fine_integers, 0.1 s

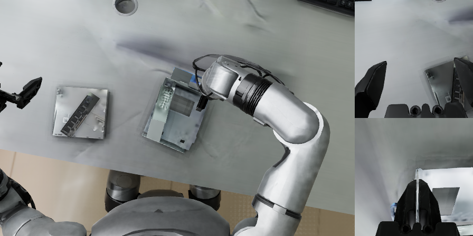R 288 -125 55, -3 -1 -100, -92 39 2, 2. L 310 278 157, 73 -32 -60, -36 -93 6, 84. Camera 151 3 718, 12 -8 -99, -1 -100 7
28843,-12454,5484,17172,-25950,-124,242,31037,27779,15744,25916,-4495,12801,8400

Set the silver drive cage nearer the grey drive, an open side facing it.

29824,-11619,4538,19133,-24408,174,0,31036,27783,15752,25917,-4496,12804,8400
